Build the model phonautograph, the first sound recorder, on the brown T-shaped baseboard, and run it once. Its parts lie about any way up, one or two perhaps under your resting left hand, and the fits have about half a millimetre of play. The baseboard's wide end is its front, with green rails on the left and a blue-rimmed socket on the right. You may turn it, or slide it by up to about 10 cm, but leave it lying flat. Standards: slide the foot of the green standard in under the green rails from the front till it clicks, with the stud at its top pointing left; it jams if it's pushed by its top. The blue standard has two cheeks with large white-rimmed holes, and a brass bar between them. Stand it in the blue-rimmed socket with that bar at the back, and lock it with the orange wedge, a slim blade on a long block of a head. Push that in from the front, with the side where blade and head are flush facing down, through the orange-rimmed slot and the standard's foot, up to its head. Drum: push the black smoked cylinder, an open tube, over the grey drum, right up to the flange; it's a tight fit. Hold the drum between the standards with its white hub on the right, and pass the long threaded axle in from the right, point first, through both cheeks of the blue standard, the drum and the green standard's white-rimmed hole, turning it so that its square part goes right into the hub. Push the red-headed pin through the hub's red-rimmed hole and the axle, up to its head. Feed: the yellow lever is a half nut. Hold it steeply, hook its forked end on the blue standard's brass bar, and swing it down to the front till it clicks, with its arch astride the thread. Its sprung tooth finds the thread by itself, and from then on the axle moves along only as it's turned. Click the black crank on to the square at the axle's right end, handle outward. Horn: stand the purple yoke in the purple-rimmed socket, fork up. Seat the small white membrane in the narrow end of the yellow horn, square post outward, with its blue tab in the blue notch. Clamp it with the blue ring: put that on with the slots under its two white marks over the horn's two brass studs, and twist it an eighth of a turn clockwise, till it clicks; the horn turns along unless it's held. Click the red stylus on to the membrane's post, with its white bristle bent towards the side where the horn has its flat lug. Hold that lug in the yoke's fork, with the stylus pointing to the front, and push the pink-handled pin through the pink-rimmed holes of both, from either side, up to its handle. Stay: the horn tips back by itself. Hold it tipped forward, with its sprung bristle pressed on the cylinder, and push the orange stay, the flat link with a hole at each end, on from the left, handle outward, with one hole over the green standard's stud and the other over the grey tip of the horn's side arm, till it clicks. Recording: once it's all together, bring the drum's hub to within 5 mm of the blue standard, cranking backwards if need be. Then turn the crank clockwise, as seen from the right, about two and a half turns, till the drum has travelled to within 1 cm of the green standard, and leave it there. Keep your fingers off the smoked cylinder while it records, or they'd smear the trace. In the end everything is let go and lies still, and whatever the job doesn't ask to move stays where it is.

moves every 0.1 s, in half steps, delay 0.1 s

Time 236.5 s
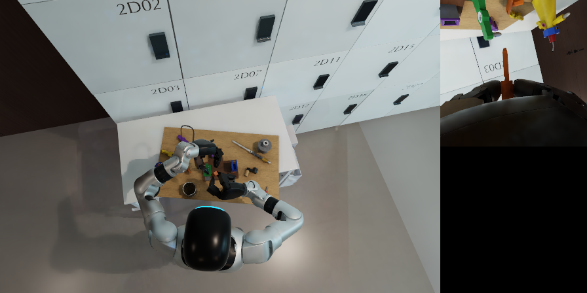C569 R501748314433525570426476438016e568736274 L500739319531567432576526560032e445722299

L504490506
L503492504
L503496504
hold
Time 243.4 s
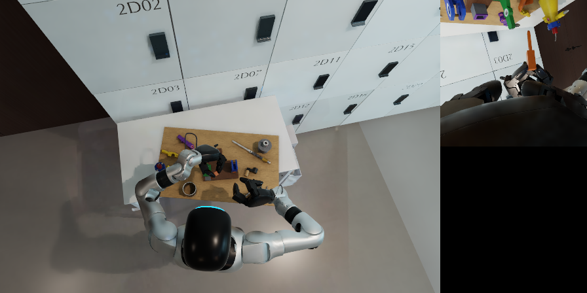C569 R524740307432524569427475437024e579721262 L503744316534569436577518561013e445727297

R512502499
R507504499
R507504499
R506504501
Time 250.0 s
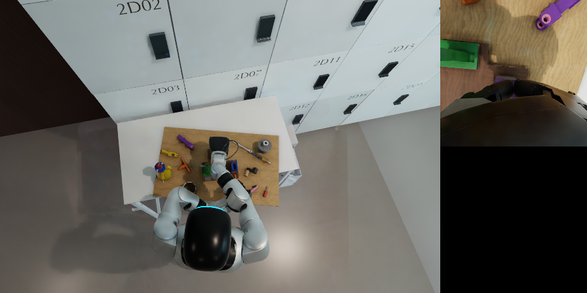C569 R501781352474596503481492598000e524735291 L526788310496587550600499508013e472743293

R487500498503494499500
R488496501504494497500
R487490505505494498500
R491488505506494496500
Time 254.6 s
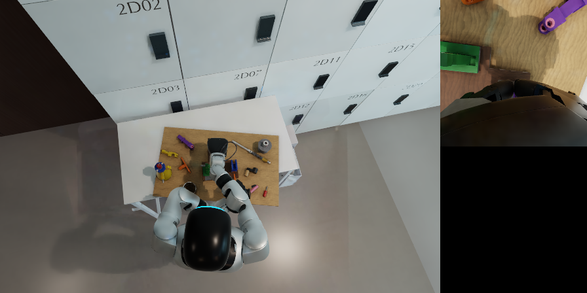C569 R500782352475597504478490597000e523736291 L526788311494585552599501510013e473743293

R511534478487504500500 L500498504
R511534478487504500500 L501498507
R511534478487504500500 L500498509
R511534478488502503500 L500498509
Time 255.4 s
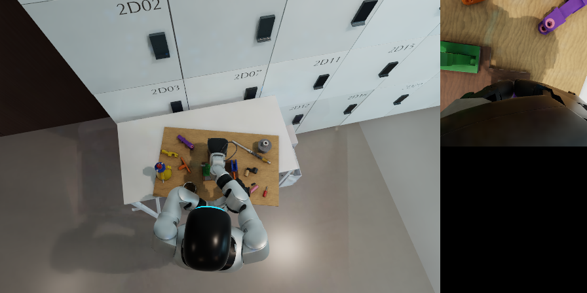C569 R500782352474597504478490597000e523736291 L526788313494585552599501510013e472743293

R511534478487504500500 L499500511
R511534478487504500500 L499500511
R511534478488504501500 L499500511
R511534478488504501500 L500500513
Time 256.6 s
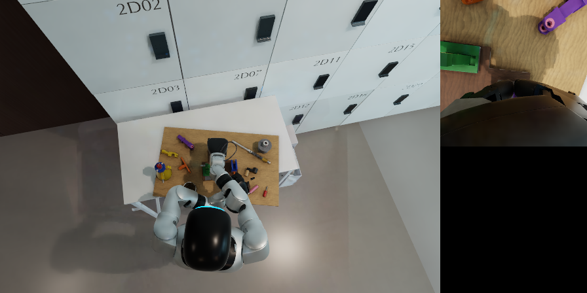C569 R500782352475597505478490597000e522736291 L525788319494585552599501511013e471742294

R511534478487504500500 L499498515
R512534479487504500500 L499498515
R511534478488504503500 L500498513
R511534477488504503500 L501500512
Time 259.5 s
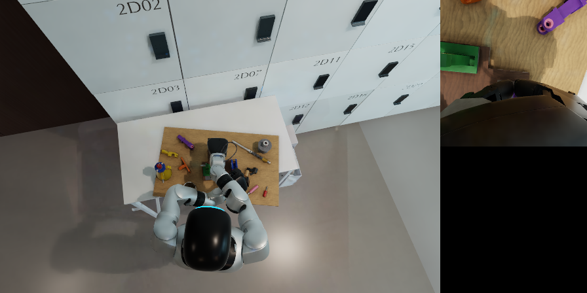C569 R499782352474596506478488597000e523736291 L525788323494585552599500511013e471741295

R511532477484504501500 L496498507
R511532477485506499500 L496498507
R511532477485506499500 L496498507
R513532478485506499500 L496498507
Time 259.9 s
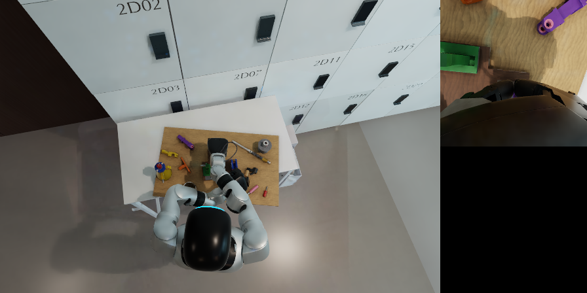C569 R499782352474596506477488597000e523736291 L525788323494585552599500511013e471741295

R511532478485504499500 L497496505
R511532478485504499500 L498494504
R511532477485506499500 L496492509503498499491
R511532477486506502500 L495492515504496500491
R511532478486506502500 L494492517504496500491
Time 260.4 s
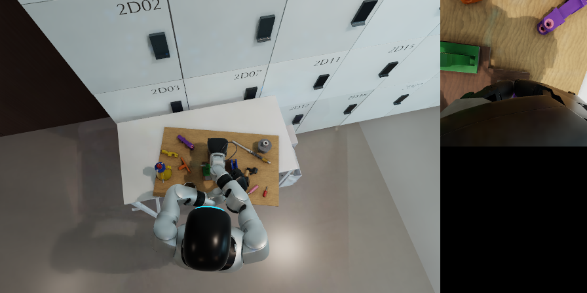C569 R499782352474596506477488597000e523736291 L525788323494585552599500511013e471741295

R511532477485504499500 L494492517504496500491
R513534478485506499500 L494492517
R511532477485504499500 L494492517505496498491
R513532478485506499500 L494492517504496500491
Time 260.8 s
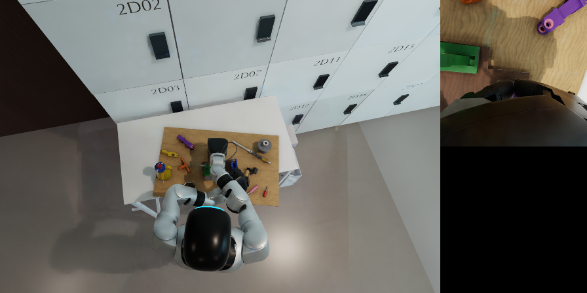C569 R499782352474596506478488597000e523736291 L525788323494585552599500510013e470741295

R511532477485504499500 L494492517504496500491
R511532477484506501500 L494492517504496500491
R511532478484504501500 L494492517504494497491
R511534477484506501500 L494492517505494498491
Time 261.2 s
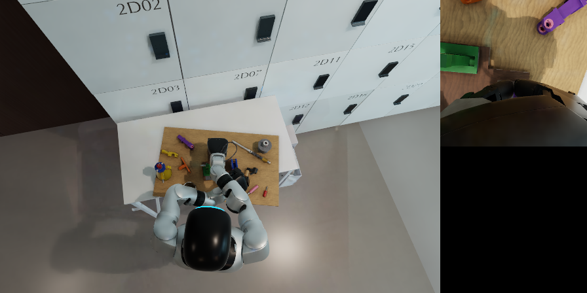C569 R499782352474596506477488597000e523736291 L525788324494585552599501510013e471741295

R510532476485504499500 L492492516504494500491
R511532477485506499500 L493494514504496500491
R511532477485506499500 L493494514
R513532478485506499500 L493494514503496499491
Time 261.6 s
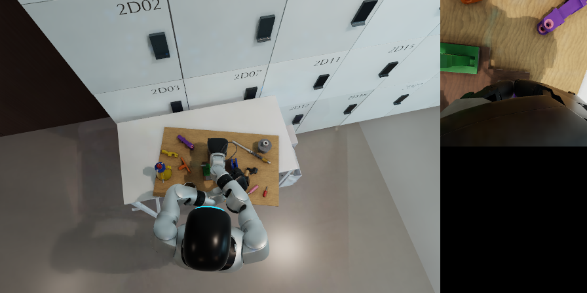C569 R499782352474596506477488597000e523736291 L525788324494585552599500510013e471741295

R511532477484506501500 L493494514503496499491
R511532477484506501500 L493494514504496500491
R511532477484506501500 L494494513504496500491
R511532477485506499500 L494494513504496500491
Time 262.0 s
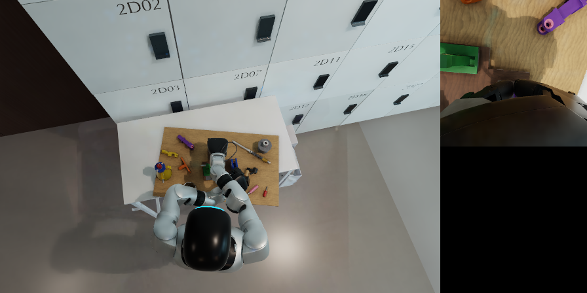C569 R499782352474596506477488597000e523736291 L525788324495585552599500510013e471741295

R511526478487504500500 L499496502503498499491
R511522483489504499500 L507498490498502499491
R511522483489504499500 L507498490
R511516487489504499500 L506498492500502500519
R508510488492504498500 L505498494501502498519
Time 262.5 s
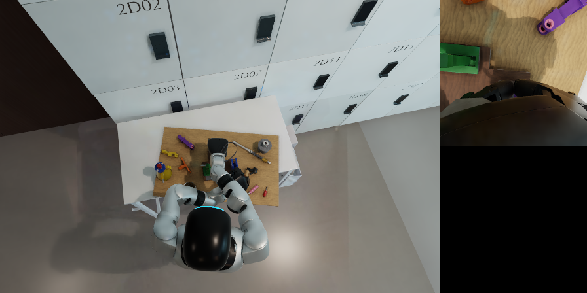C569 R500782352474596506477488597000e524736291 L525788324494586551599501511013e471741295

R506504492494502499500 L505498494501502498514
R506500496 L507502490498506499510
R503496499500500500500 L508504488498506499508
R501490503 L509504487497506501507
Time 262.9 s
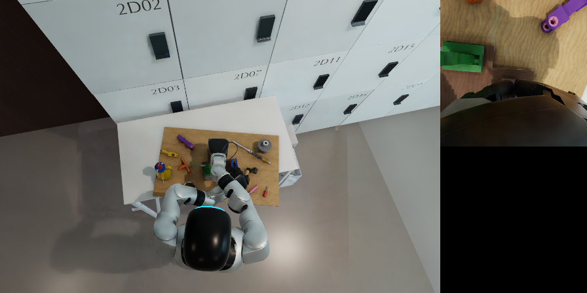C569 R500783351475597503478491597000e525737291 L524787325494585553599500512020e470740295

R498490504 L504502491497504501506
R497488505503500499500 L502504492497502501506
R496484507504498500500 L500502496500502500506
R496484507 L500502500500500500506
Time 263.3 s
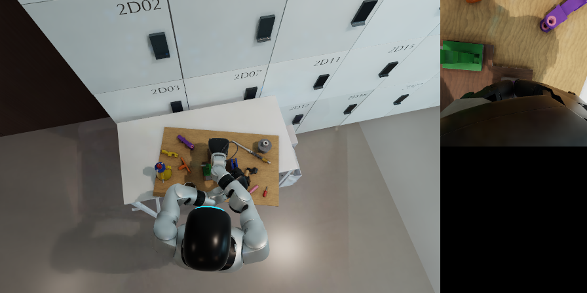C569 R501782351475597504478490597000e526737291 L525787324495585552600500510021e471740295

R494488504 L498502499500500500505
R496494503 L498502499500500500505
R498494504 L498500499500500500505
R499496502 L500500500500500500505
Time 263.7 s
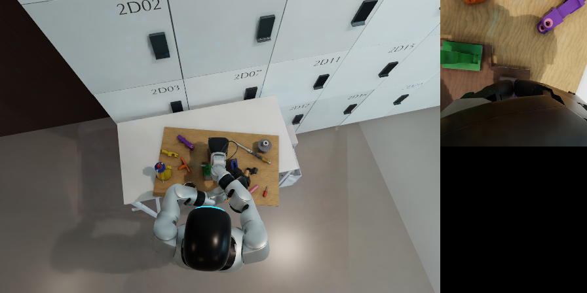C569 R500780352475597505477489597000e526737291 L525787324495585552600500510022e471741295

R499496502 L500500500500500500505
R499496502 L500500500500500500505
L500500500500500500505
L500500500500500500505
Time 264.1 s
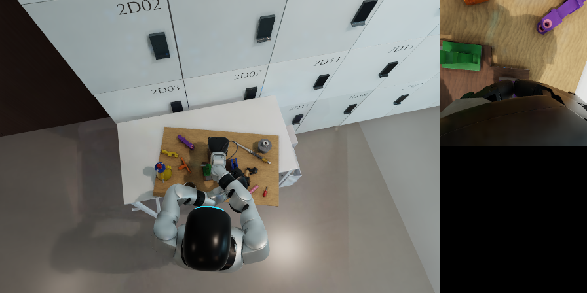C569 R500780352475597505477489597000e527736291 L525787324495585552600500510022e470741295

L499500502500498500505
L500500500500500500505
R511474501499504502500 L500500500500500500505
R523450502496508505500 L500500500500500500505
R543442494490512515500 L500500500500500500505
R550452484484514523500 L500500500500500500505
R541468484486512524500 L500500500500500500505
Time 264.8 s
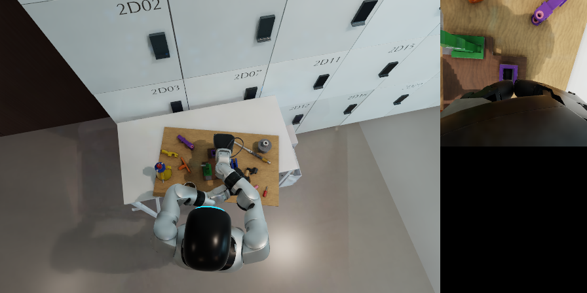C569 R507773353472596504483491598000e534736292 L525787324495585552600500510022e470741295

R534478476483512530500 L500500500500500500505
R551484474481514531500 L500500500500500500505
R549486482485514526500 L500500500500500500505
R546486478487512527500 L500500500500500500505
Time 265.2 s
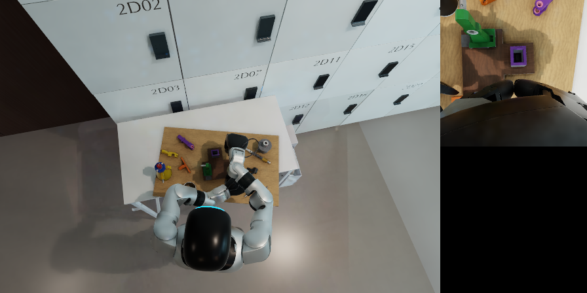C569 R517769349459591498493499600000e545736291 L525787324495585552600500510022e470741295

R553486474487514531500 L500500500500500500505
R559486475488514530500 L500500500500500500505
R556484472490514529500 L501488494500500500505
R561486470491512527500 L501476485500500500505
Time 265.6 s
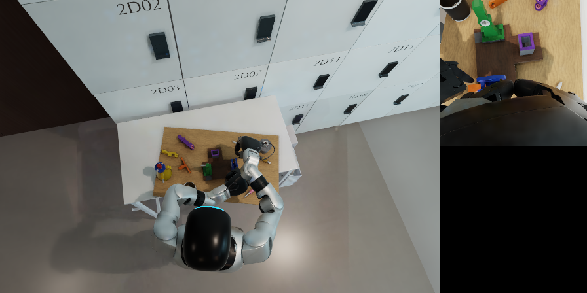C569 R528767345447585495501506600000e555737286 L525787323495585552600500510022e470740295

R569484467490514529500 L503466479500500500505
R541486480496510522500 L503474484501500498505
R542486478498508521500 L503470488501500498505
R552486472498510521500 L505460489501498498505
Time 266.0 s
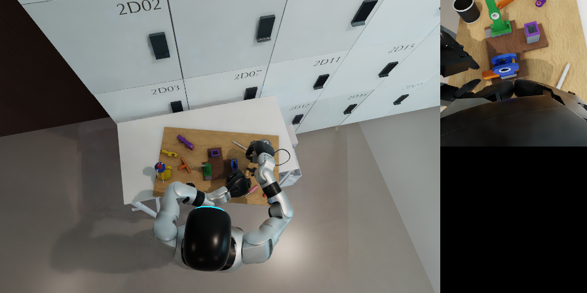C569 R538766340437578495507512599000e563737280 L525783321495585552599500510022e470738297

R571484464498512523500 L507450490503498499505
R545484477500508518500 L506464492501498498505
R542482474501506516500 L502458510502492496505
R552482467501508516500 L496444531500484496505
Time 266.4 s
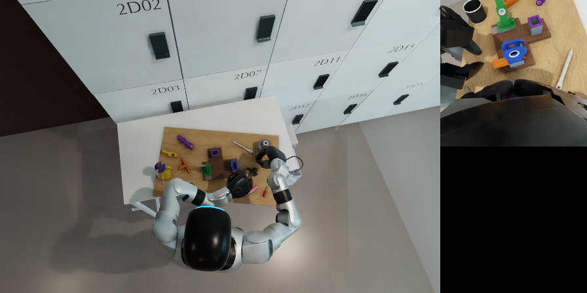C569 R548765335430572497511515598000e568737273 L526777319494585552599500511022e470734299

R568484457501512516500 L495428542502478492505
R544482475504508515500 L498450528499484493505
R544480473507508512500 L489468537496482494509
R553478464507508512500 L479474557496476494509
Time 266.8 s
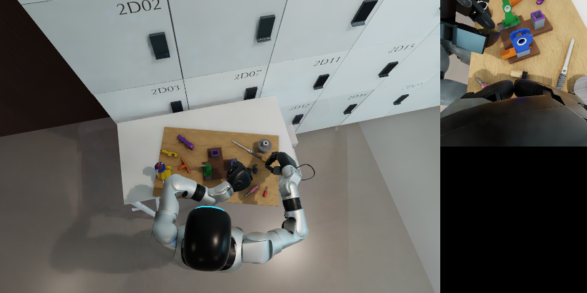C569 R557764329426567500515516597000e573736265 L525768325491585552598497521022e470730301

R568478453505510512500 L470470575496472494508
R544474473508506511500 L480476555498480495507
R544474470509508509500 L475484552495482496509
R555476460509510509500 L465488558494478495508
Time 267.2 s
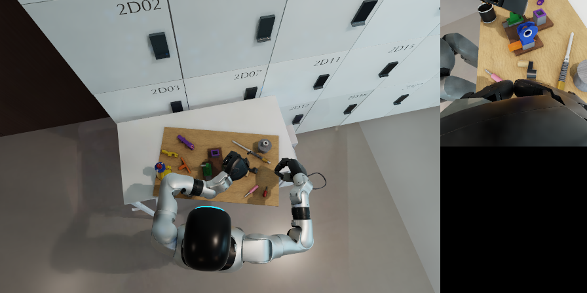C569 R566763322423564504518516597000e576735257 L521765334486586549594496534025e467728302

R568474448509512509500 L454490571494474495508
R545470471513508506500 L469492549495482496507
R539472475513508506500 L463500544494482495508
R539472470512508503500 L453504546490480493507
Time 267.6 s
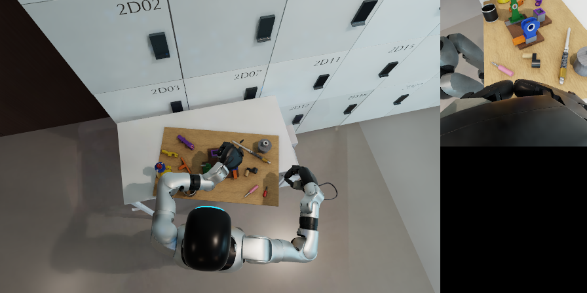C569 R574761315421561510523513596000e577734249 L515764343482588544589495545028e465727302

R547474458511510505500 L436508558487476494507
R535474475510508503500 L457502542492484494506
R527478477510508503500 L456506534492484494506
R521482475508508502500 L448512534490482493505
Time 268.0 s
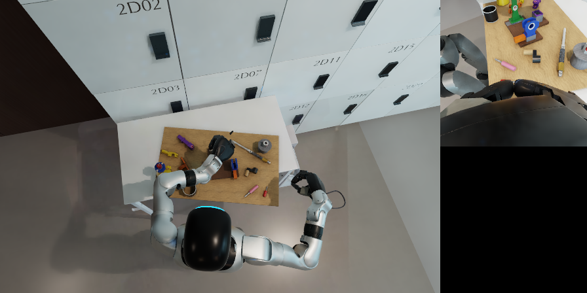C569 R580759309421559516527510596000e577733244 L506766350480591537583496555030e461728302

R523482467508508502500 L432518544488478492505
R515482478508506502500 L453508533492484494505
R510484489508504502500e496506489 L452512525491486491505
R506488496e497508496 L444518524489484490505
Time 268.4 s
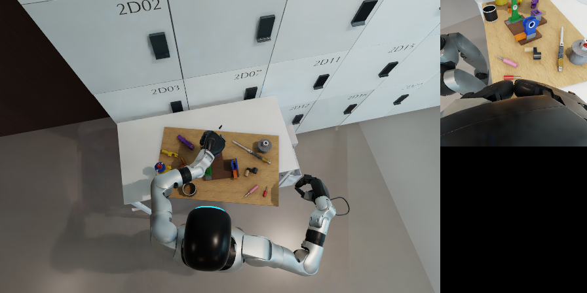C569 R583757305422559520530507595000e577733240 L497770355479593529577497563030e459729301

R506492496 L431524527486480488505
R509494495 L455512520491486491505
R507494495 L459512516493488492505
R504496497 L461514512494488490505
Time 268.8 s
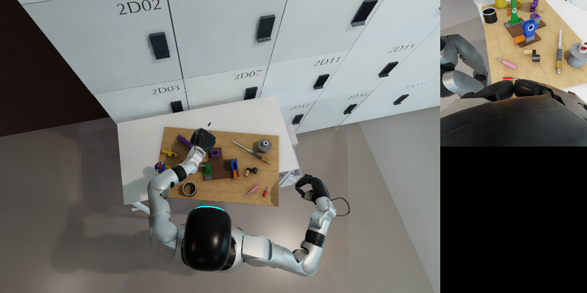C569 R583757305421558521530506595000e576734240 L487774358481596521571499570030e456730300

R503496499 L456514512494486490505
L463510511495488493505
L478504509496494494505
L481504506498494495505
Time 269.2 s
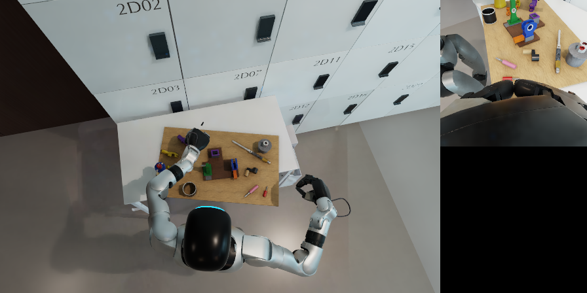C569 R583756305422558522531505595000e576734239 L481778359484597516567499574030e454731299

L484504506498494495505
L484506506497494496505
L483504507497494496505
L487506505498496495505
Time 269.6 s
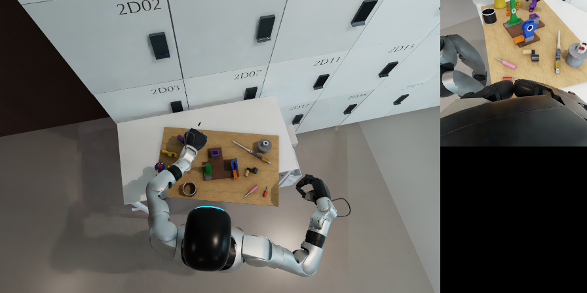C569 R583756305421558522531505595000e576734239 L479779359485598514565500576030e454732299

L487506505498496495505
L489504504500496496505
L493498505501496498505
L497496505501498498505
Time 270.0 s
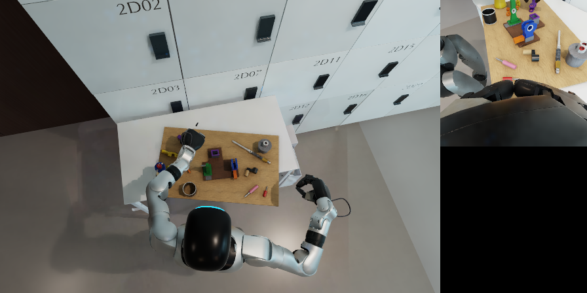C569 R583756305421558522531506595000e576733239 L477781359486598512564500577030e454732299

L497494505501498498505
L497492505501498498505
L500492504501500498505
L497492505501500498505
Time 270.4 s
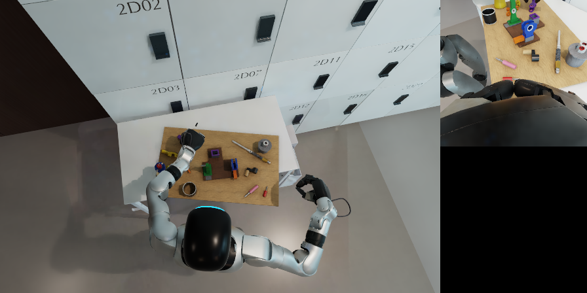C569 R583756305421558522531506595000e576733239 L477782359486598512563500577030e454732299

L498494504501500498505
L500496504501500498505
L499496502500498500505
L502498501500500500505
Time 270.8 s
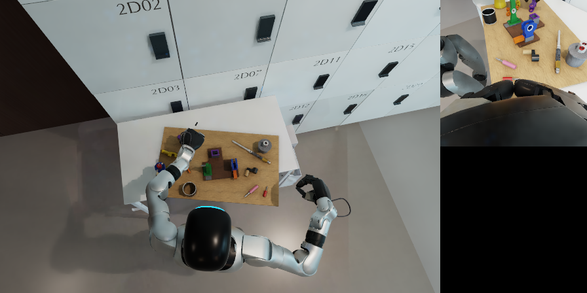C569 R583756305421558522531506595000e576733239 L477781360487598512564499577030e454732299

L500500500500500500505
L500500500500500500505
L500500500500500500505
L497512501502500501505
L496522503502500501505
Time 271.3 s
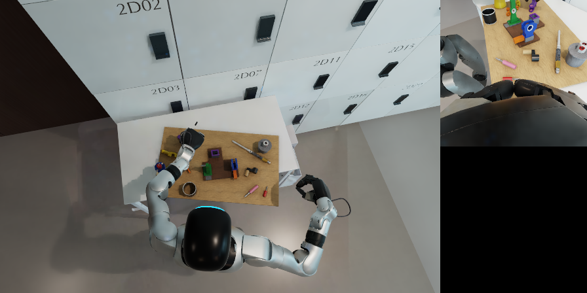C569 R583756305421558522531506595000e576733239 L477781360487598512563499577030e454732299

L495528502500500500505
L494522499497500501505
L495520497497500501505
L496522498497500501505
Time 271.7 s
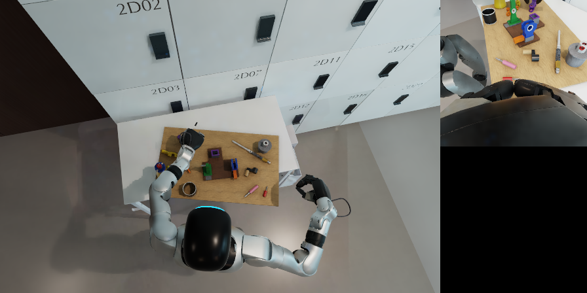C569 R583756305421558522531506595000e576733239 L476783361487598514563498577030e457734299

L496524498497500501505
L495524497497500501505
L490524497499500502505
L493520496499500502505
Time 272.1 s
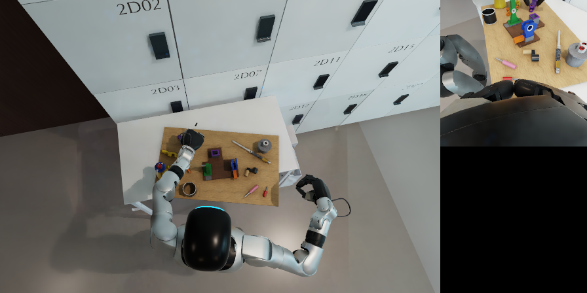C569 R583756305421558522531506595000e576733239 L476786361487598514563498577030e459735299

L494514495499500502505
L496510494497500501505
L498508495497502501505
L498508495497500501505
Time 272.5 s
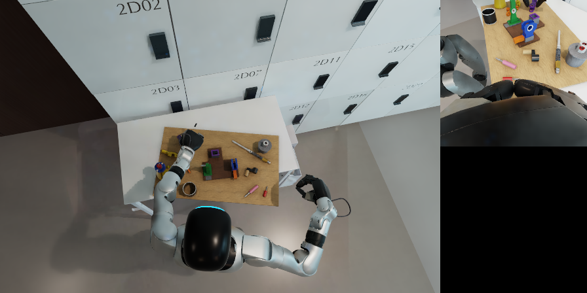C569 R583756305421558522531506595000e576733239 L475787361487598514563498578030e461736298

L500508496497502501505
L500506496499500502505
L499504497499500502505
L499502497500500500505
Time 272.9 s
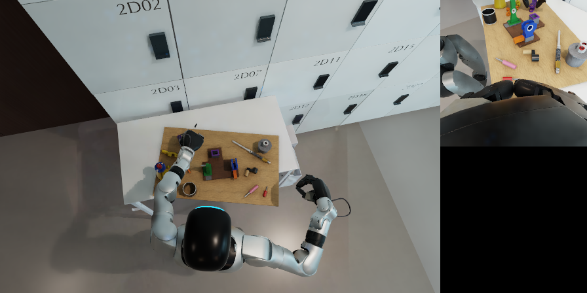C569 R583756305421558522531506595000e576733239 L475788361487598513563498577030e461736298

L498502499500500500505
L500502500500500500505
L502500501500500500505
L502500501500500500505
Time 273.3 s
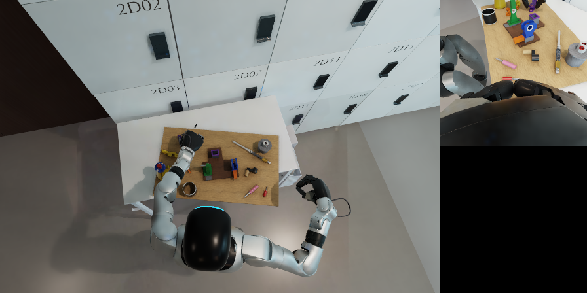C569 R583756305421558522531506595000e576733239 L475788361486598513563499578030e461736298

L500498500500500500505
L499498502500500500469
L499498502500500500469
L500500500500500500479
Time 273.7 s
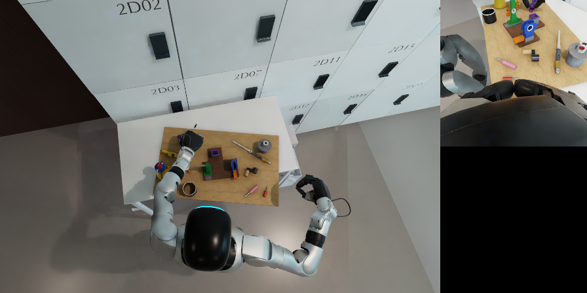C569 R583756305421558522531506595000e576733239 L475788361486598513563499578021e461736298

L503500499500502500484
L503500499500500500484
L500500500500500500484
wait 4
L501478498
L503456499
L525434494493496492490
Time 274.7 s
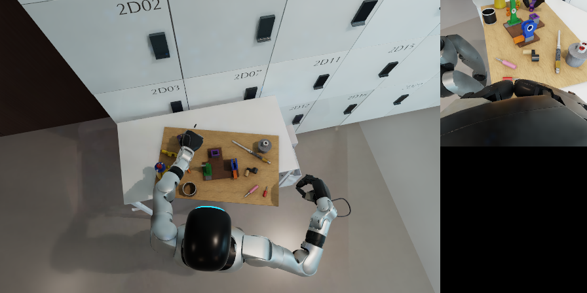C569 R583756305421558522531506595000e576733239 L474787361486598512563500578019e459735298

L554424491486494482490
L572426480480490468490
L568432475479486461490
L567440473481486457490
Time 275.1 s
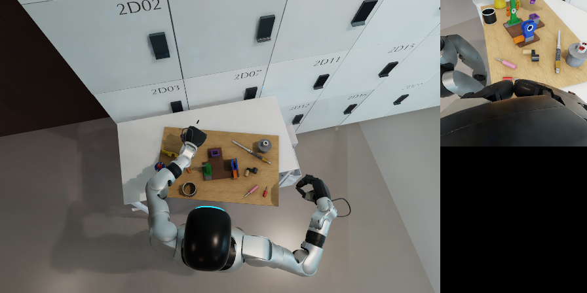C569 R583756305421558522531506595000e576733239 L482776358495600502559501580019e454730300

L565444476484488455490
L559448480487488454490
L556452481488488452490
L549458482488486452490
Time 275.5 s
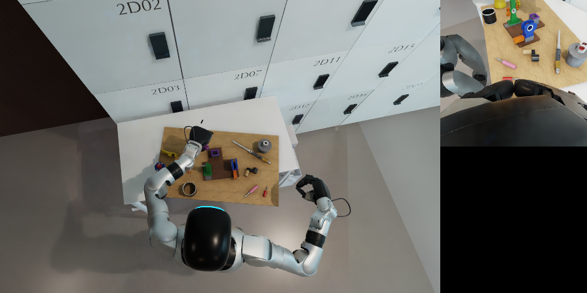C569 R583756305421558522531506595000e576733239 L492768353520598492553496585019e453729300

L545460484488486452490
L542460487490484453490
L537460492492484454490
L534460494492482454490
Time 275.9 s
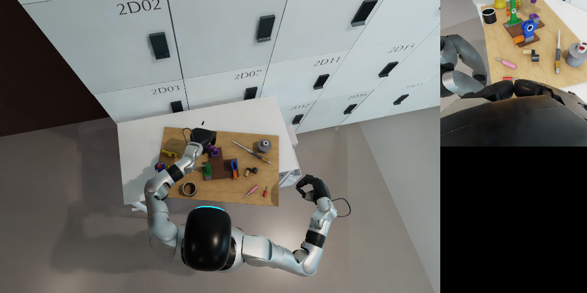C569 R583756305421558522531506595000e576733239 L499763350545588487543491590019e452731299

L529460496492482454490
L522462500493480454490
L517464502493478454490
L513468504493478454490
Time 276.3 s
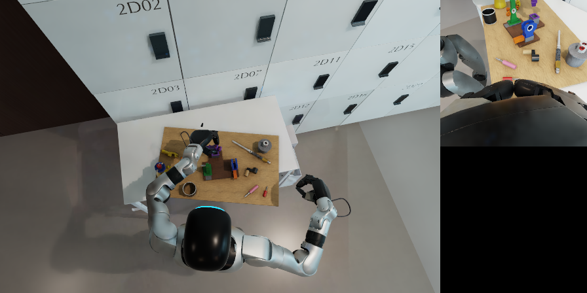C569 R583756305421558522531506595000e576733239 L504759348567573488530488595019e453735297

L510470507493478454490
L502474510494476457490
L497474510494476457490
L492482512493476459490
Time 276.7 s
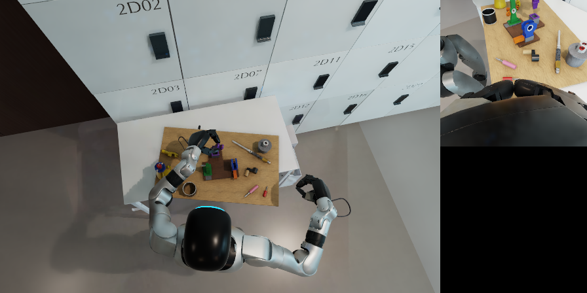C569 R583756305421558522531506595000e576733239 L505757349584554495514489598019e454740294

L489486513493474459490
L483496512493476461490
L482504509495480464490
L482504509497482470490
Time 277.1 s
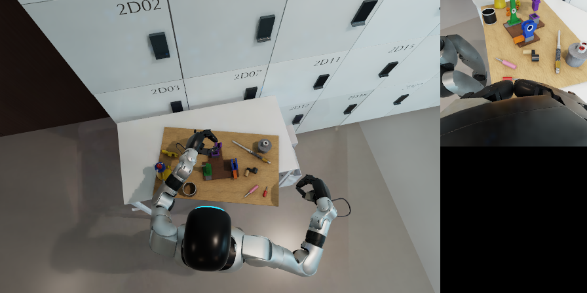C569 R583756305421558522531506595000e576733239 L503758350594534505497494600019e455745290

L488502505500488478490
L489502504499492484490
L493504501499496488490
L494504499499496488490
